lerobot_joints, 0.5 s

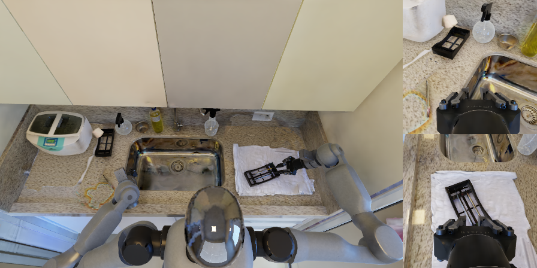R joints -151 0 114 100 31 -10 -76, 386 -365 104, 15 50 -85, 99 -12 10, 24. L joints 111 -31 -64 -144 -110 26 -73, 381 403 85, 67 28 -69, 44 -89 6, 25. Camera -113 41 1183, 55 -1 -83, 1 -100 2
{"right_j1.pos": -151.1, "right_j2.pos": -0.3, "right_j3.pos": 113.9, "right_j4.pos": 100.3, "right_j5.pos": 30.5, "right_j6.pos": -10.0, "right_j7.pos": -76.4, "right_grip.pos": 24, "left_j1.pos": 110.7, "left_j2.pos": -31.2, "left_j3.pos": -64.2, "left_j4.pos": -143.9, "left_j5.pos": -110.0, "left_j6.pos": 25.6, "left_j7.pos": -73.3, "left_grip.pos": 24}

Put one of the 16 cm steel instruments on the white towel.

{"right_j1.pos": -151.8, "right_j2.pos": -11.9, "right_j3.pos": 112.7, "right_j4.pos": 92.7, "right_j5.pos": 25.2, "right_j6.pos": -2.1, "right_j7.pos": -82.6, "right_grip.pos": 24, "left_j1.pos": 121.1, "left_j2.pos": -32.0, "left_j3.pos": -76.4, "left_j4.pos": -142.6, "left_j5.pos": -120.5, "left_j6.pos": 24.8, "left_j7.pos": -77.3, "left_grip.pos": 23}
